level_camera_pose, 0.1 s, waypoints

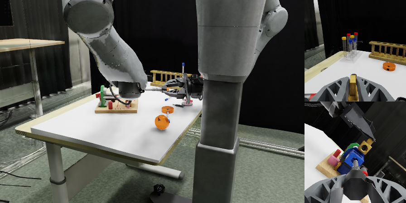R 59 304 1050, -100 1 -3, -3 -61 79, 28. L -79 246 1042, -3 16 99, 100 3 3, 7. Camera 389, 0 32 95, 100 0 0
R515576513400501497497439579028 L480562511497516599600503503007

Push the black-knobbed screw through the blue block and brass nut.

R515576512400501497497439579000 L480563510497516599600503503000
